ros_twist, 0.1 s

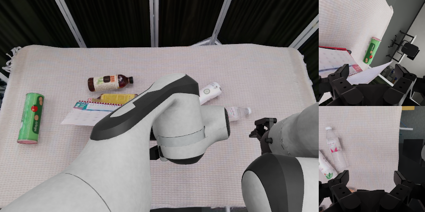R 335 -247 311, 3 0 -100, -100 -1 -3, 85. L 400 132 236, 4 86 -51, -43 47 77, 85. Camera 238 -5 856, 37 2 -93, 6 -100 0

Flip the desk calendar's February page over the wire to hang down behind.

right_twist: {linear: {x: 0.000, y: 0.000, z: 0.000}, angular: {x: 0.00, y: 0.00, z: 0.00}}
right_gripper: {position: 0.085}
left_twist: {linear: {x: 0.206, y: -0.005, z: 0.110}, angular: {x: -0.06, y: 0.00, z: 0.01}}
left_gripper: {position: 0.085}
